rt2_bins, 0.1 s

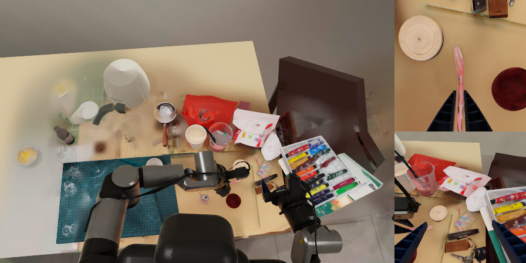R 345 -309 176, 80 23 -56, 27 -96 0, 101. L 353 -131 22, 10 -33 -94, -95 -31 0, 11. Camera 66 -34 1246, 39 2 -92, 5 -100 0

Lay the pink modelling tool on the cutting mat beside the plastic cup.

0 128 128 128 128 128 128 0 128 132 144 128 128 128 255
